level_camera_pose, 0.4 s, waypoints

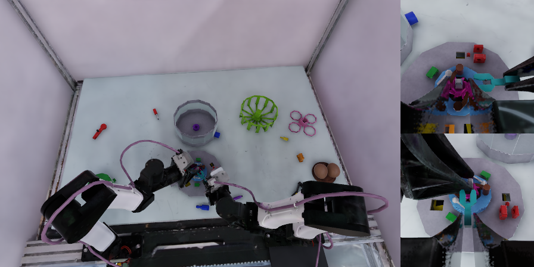R 9 840 281, -51 24 82, 85 1 53, 8. L -29 849 334, 83 26 50, 52 1 -86, 20. Camera 923, -1 87 49, 100 1 0
R502710320449524582585501553008 L493712334583526550552501414020

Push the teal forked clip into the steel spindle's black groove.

R503711320449526582585502553000 L493712334582525551552501415018
